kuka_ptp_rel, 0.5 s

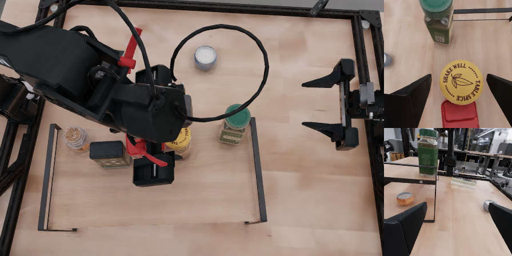R joints -1 6 0 -1 0 -7, 6 -213 159, 2 99 -13, 99 0 12, 80. L joints -20 102 103 -66 -12 -22, -109 55 245, 6 -48 -88, -99 -10 -1, 73. Camera -270 23 751, 33 1 -94, 6 -100 1

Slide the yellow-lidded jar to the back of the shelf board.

L: PTP_REL {A1 0.00, A2 -0.51, A3 -2.38, A4 1.88, A5 -0.01, A6 -0.01}
L: GRIP(36.5)
